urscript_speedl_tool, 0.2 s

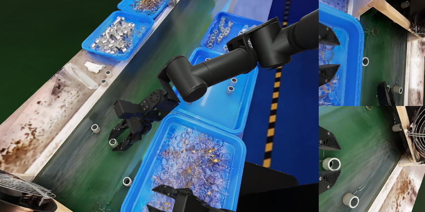R -162 580 201, -69 64 -33, -43 0 90, 39. L -14 556 22, -72 64 26, 34 0 94, 38. Camera 596, 0 85 52, 100 0 0

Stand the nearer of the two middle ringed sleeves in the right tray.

speedl(in_tool([0.003, 0.001, -0.001, -0.02, -0.01, 0.02]), a=5) # right
rq_move(220) # right
speedl(in_tool([0.000, 0.000, 0.000, 0.00, 0.00, 0.00]), a=5) # left
rq_move(161) # left
